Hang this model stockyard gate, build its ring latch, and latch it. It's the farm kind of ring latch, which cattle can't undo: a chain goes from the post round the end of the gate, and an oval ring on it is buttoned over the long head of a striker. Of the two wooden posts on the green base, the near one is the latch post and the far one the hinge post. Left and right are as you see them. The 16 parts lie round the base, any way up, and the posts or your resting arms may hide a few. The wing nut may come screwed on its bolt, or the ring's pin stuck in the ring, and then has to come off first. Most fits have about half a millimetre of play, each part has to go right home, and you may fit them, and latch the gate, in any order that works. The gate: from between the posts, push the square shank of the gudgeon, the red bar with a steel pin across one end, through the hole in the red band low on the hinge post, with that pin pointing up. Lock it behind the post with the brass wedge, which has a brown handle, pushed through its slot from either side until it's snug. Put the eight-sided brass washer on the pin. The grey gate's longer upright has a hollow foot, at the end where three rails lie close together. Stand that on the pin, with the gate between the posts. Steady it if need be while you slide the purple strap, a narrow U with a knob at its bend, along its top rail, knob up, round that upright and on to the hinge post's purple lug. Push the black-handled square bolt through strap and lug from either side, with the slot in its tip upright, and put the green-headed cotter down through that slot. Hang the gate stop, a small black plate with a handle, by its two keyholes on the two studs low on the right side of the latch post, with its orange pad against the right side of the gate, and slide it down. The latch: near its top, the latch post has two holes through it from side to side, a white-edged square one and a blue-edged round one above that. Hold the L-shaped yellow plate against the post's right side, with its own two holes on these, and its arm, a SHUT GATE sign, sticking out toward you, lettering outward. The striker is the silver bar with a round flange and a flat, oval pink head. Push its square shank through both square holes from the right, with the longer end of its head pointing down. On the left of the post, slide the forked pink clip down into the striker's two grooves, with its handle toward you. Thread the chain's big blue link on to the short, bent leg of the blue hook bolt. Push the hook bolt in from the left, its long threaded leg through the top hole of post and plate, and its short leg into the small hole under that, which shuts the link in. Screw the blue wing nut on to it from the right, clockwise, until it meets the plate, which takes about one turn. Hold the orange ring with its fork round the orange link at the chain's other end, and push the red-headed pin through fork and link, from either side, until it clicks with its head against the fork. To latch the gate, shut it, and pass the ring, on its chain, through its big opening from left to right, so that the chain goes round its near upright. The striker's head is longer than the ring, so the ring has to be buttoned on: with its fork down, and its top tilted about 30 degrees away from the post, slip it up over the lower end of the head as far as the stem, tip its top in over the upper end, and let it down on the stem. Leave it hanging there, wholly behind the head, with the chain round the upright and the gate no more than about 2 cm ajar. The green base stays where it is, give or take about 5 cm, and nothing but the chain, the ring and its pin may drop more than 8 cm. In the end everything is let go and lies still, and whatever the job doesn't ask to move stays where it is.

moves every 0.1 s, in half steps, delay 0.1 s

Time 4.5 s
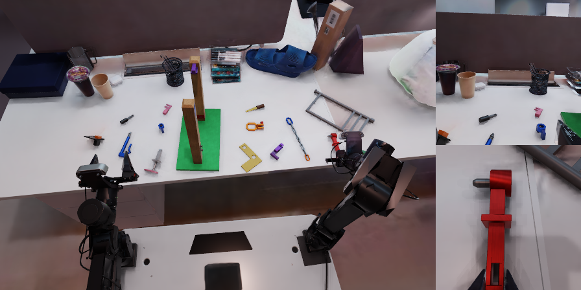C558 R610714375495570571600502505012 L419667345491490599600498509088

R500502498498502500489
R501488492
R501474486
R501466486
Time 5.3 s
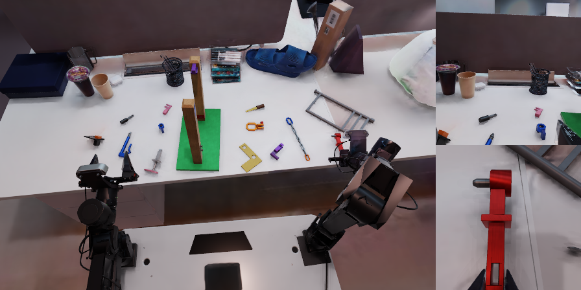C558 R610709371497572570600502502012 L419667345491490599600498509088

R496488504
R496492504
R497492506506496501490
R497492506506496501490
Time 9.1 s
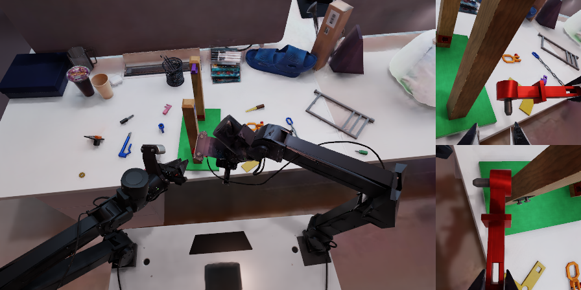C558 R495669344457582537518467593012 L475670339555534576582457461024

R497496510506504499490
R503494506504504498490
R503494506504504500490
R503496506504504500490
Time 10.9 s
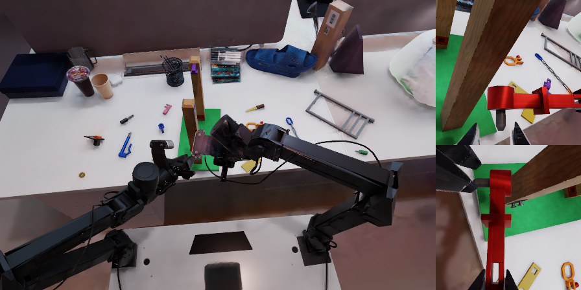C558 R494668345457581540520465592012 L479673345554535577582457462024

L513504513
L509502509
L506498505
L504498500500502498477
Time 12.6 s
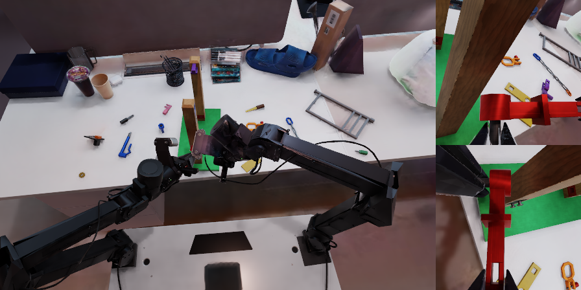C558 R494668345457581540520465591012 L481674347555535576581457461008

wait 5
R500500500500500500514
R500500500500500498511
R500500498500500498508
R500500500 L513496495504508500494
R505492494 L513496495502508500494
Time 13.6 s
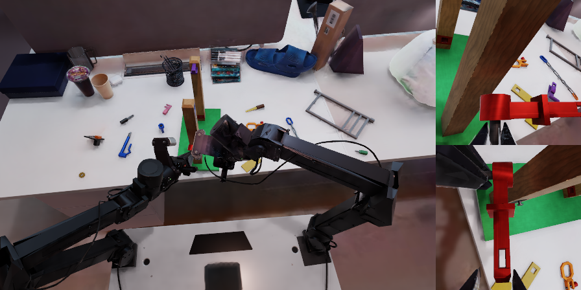C558 R494668345458581540519465591022 L480675348551536578583457465008

R509482491 L511494495502508498494
R514472485 L506496497
R518466486 L504496498
R517472488
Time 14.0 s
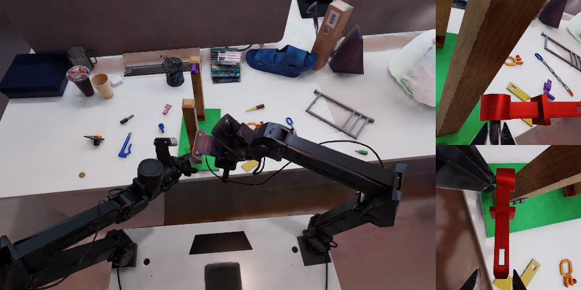C558 R495665343457581540518465592022 L481674347554536576582456462008

R515478492
R511490495
R506494501
R504498502
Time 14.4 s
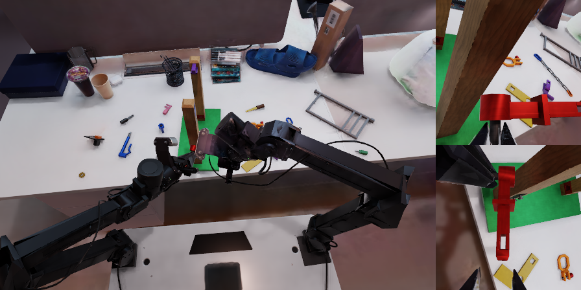C558 R497661341457581540518465592022 L481674347555535576581456462008

hold
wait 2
R510484505498502500500 L478476498498498502494
R517470508496500498500 L458452496496498502494
R515478532489494493500 L430430476484498500494
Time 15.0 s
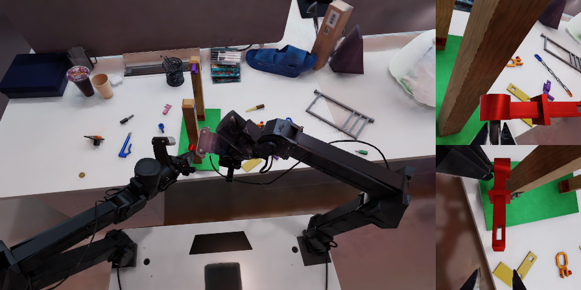C558 R499659342458581540520465592022 L478671347554535577582456463008

R511498551481490488500 L412426456472498499494
R507524583473486489506 L413438432453494487494
R505538601469482493506 L425456415436490477494
R512550612470482501507 L450476424425484468494
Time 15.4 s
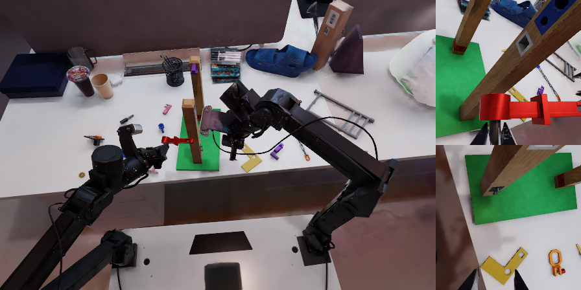C558 R501658356461587529516476596025 L462652340552543574580446475008

R517552606471482507505 L472484439422480461494
R527552603476486514506 L489492467420476455494
R532554600480488518500 L498492486423472453494
R542552599484490522505 L505498513424468454494
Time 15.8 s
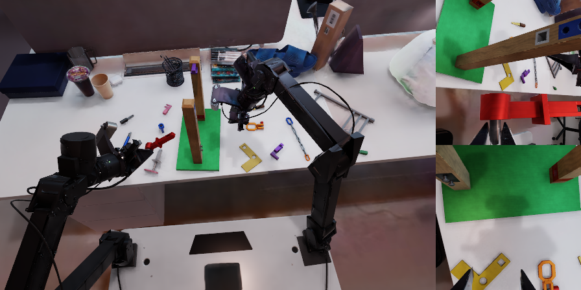C558 R506668378456589512512493599033 L457645332555559558564425515008

R546552595487490527500 L509500529426466456494
R555554590491494529506 L511510551428464456494
R559554585493496529505 L513520566428462456494
R565552583497498532506 L517538584428462458494
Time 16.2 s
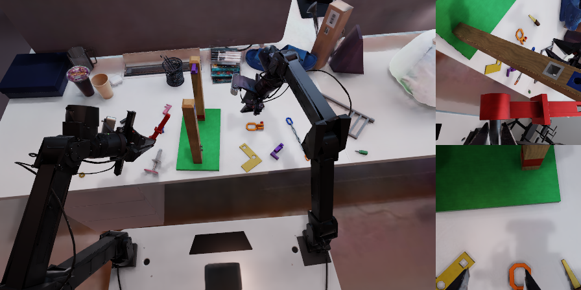C558 R517679398444582505512502599039 L458644343561567543535429560008

R570554578501498532500 L520550597428460460494
R575558572505500533506 L523568603433462465494
R577558569507502533500 L527578601441466470494
R570558558509504529505 L537590590448470476494
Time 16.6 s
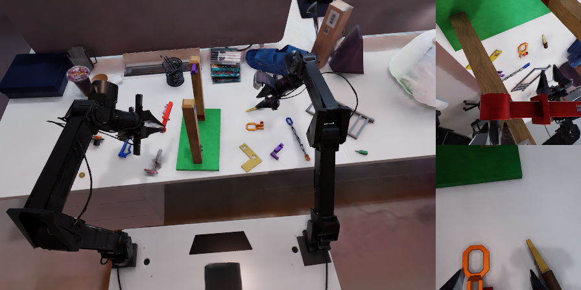C558 R533691414430571507514505599046 L461655364566569530503458591008

R563558549509504527500 L544598581456474479494
R540548537510502523500 L553604568462478482494
R524544525506500519500 L556610560467482484494
R505530513505498513500 L562608543473486489494
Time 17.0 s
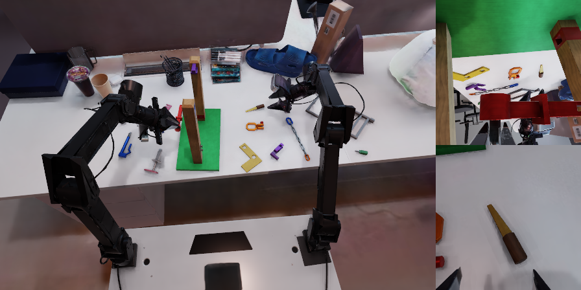C558 R545703423423562513518502598050 L468676381569569523485483597008

R493522505503498510500 L563602531479488492494
R490508501503498508500 L554580518487492495494
R492500499501498508500 L545564509492494497494
R492496497499498508500 L527538507494496497494
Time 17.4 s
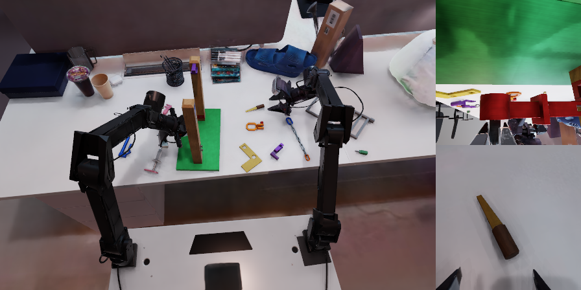C558 R546707425421560514518500598050 L480696388570568520479493598008

R492496497499498508500 L517524506
R492496495497500506500 L508512501
R492496495497500506500 L504504498
R494496495 L502500496
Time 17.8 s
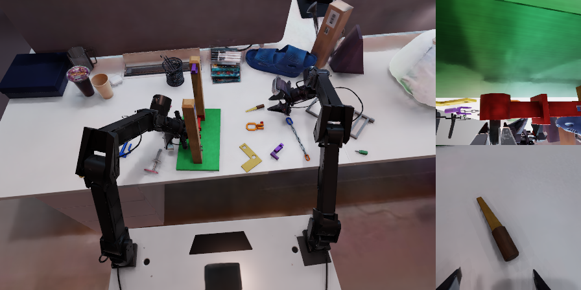C558 R545707425420559514518501598050 L482699389571568520478494597008

R496494498 L503500494
L501502494
L501502494
hold
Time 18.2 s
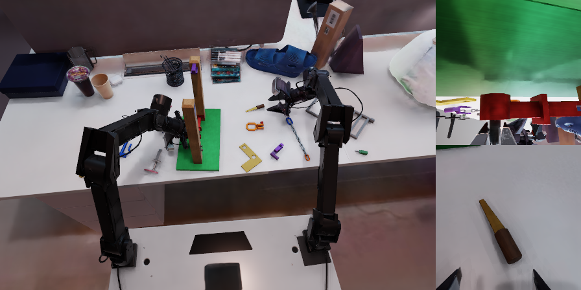C558 R545707425419558514518502598050 L482699389571568520478495597008

hold
hold
hold
hold
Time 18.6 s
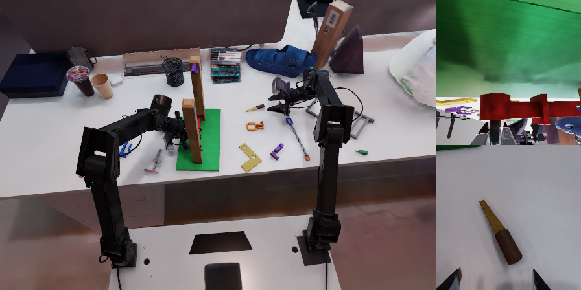C558 R545707425419558514518502598050 L482699389571568519478496597008

hold
L504496502502502500494
L508494505
L506494505
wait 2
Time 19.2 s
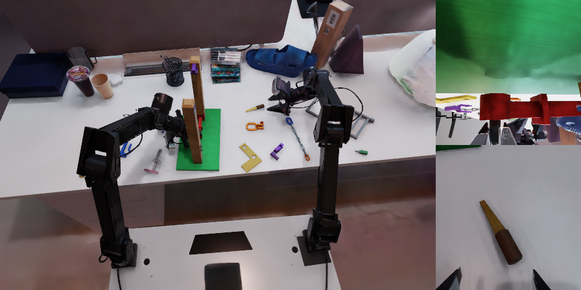C558 R545707425419558514518502598050 L483698389571568519479495598008

hold
L498502504502502498494
L497500508
L499498512
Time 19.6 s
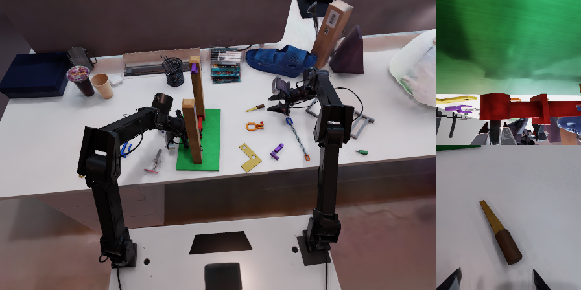C558 R545707425419558514518502598050 L483698389571568518479495598008

L499498514
L499498512
L499500512
L499500508
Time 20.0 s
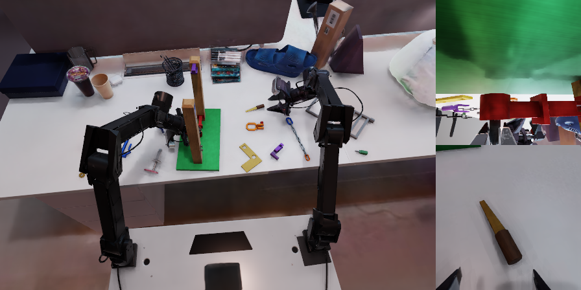C558 R545707425419558514518502598050 L483698392571567519479495598008

hold
hold
hold
L499498510
L498498520
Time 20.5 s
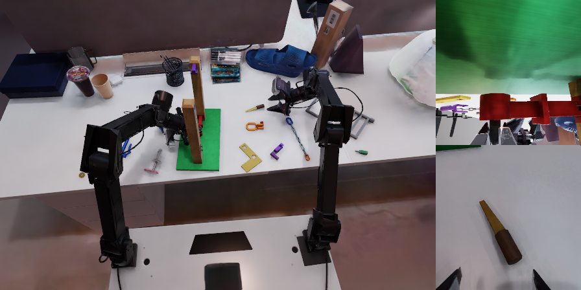C558 R545707425419558514518502598050 L483698393571567519479495598008

L497498526
L497498524
L499500514
L497500506
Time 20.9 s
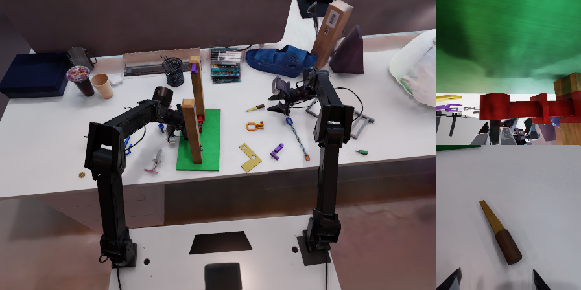C558 R545707425419558514518502598050 L483698397572567518480495598008

hold
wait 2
L499500510
L498498518
L498498522
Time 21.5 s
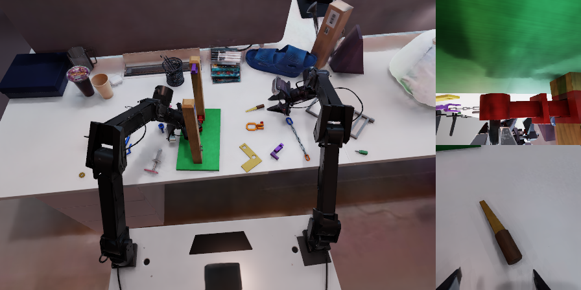C558 R545707425419558514518502598050 L483698398572567518480495598008

L498498522
L498498522
L498496522
L497496514
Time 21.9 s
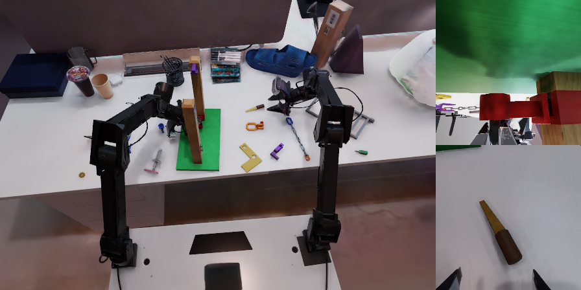C558 R545707425419558514518502598050 L483698402572567517480496598008

L497498512
L497498512506498501494
L497498512506498501494
L497498512506498501494
L497498512506498501494
L497498512506498501494
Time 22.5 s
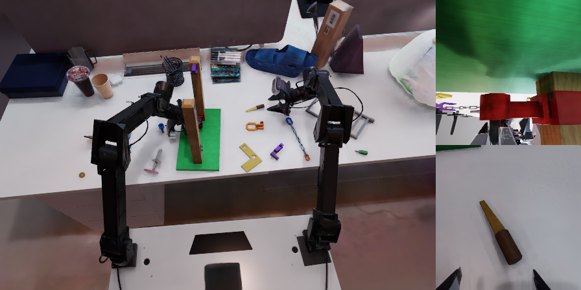C558 R545707425419558514518502598050 L483698402572567516481497598008

L497498510506498501494
L498498504
L498498504
L498498504
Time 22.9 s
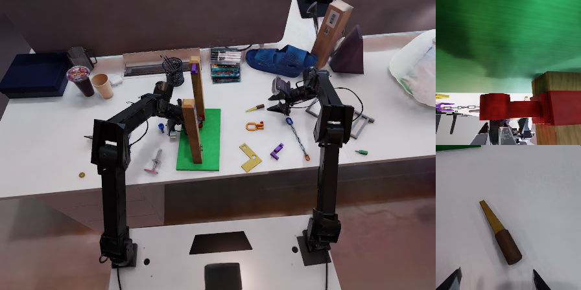C558 R545707425419558514518502598050 L483698403573566518480495598008

L498498504
L498496502
L498498502
L498498502
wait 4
R483516504
R467530509502498500500
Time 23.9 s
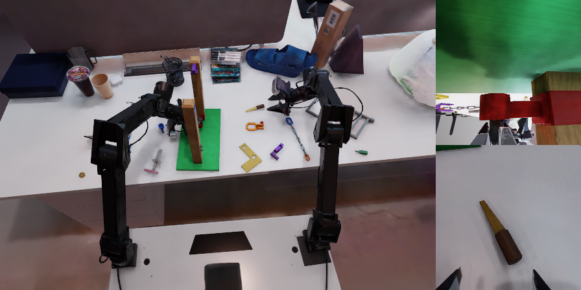C558 R545707425419557514518502598050 L483698403572567518480495598008

R463534510
R469532511
R479532508
R485528506
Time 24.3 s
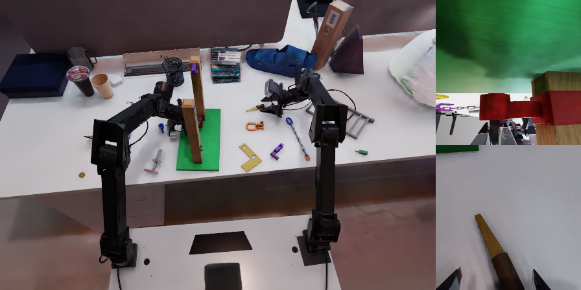C558 R538711426419557514516500599050 L483698403572567518480495598008

R492522503498502498491
R498518502498502498491
R504516502498502496483
R504512502498502496487
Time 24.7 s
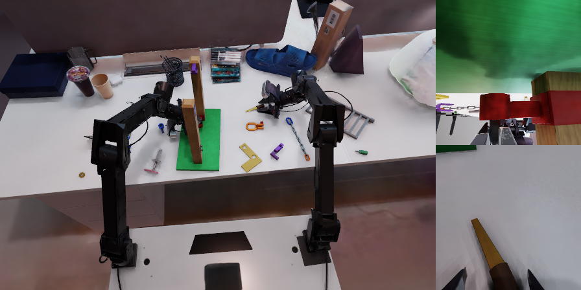C558 R536713426419556514517500599039 L483698403572567518480495598008

R504512500498500496464
R504512500498500498469
R502510500498500498484
R502508500498500498486
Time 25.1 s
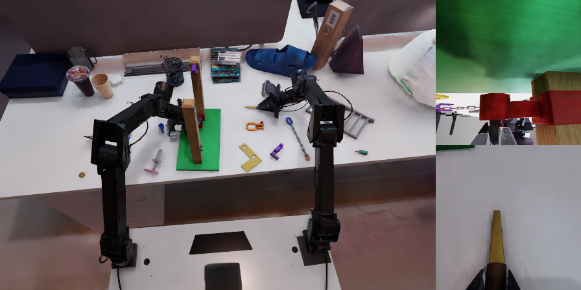C558 R536713427419557514517500599015 L483698403572567518480495598008

R502508500498500498486
R502508500500500498486
R506494499
R510478499
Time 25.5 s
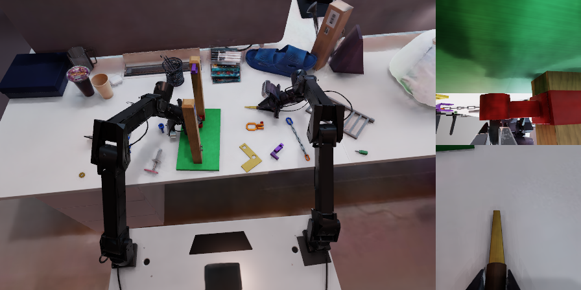C558 R536713427419557514517501599014 L483698403572567518480495598008

R512472497
R510466497
R504470500
R500472502
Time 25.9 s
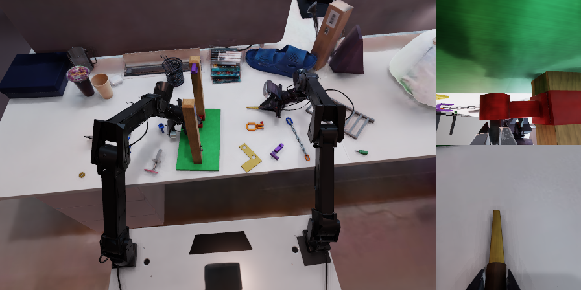C558 R538712426420559513517502598014 L483698403572567518480495598008

R498474502
R498476502
R498476502
R498476502
